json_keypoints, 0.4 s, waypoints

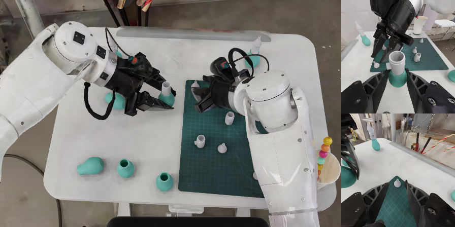R 541 -34 39, 58 50 -64, 65 -76 0, 37. L 476 41 67, -5 -76 -65, -100 8 -2, 37. Camera 0 0 855, 49 4 -87, 3 -100 -2
{"right": {"points": [471.5, -94.6, 116.0, 522.1, -12.5, 39.1, 559.5, -55.8, 38.8]}, "left": {"points": [482.3, 131.4, 145.6, 447.5, 43.1, 66.7, 504.7, 38.3, 67.8]}}

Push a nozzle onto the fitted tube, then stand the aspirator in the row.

{"right": {"points": [481.9, -88.1, 93.2, 532.3, -5.6, 16.5, 569.9, -49.2, 16.0]}, "left": {"points": [482.1, 131.3, 145.5, 466.1, 41.5, 66.9, 486.0, 39.8, 67.3]}}
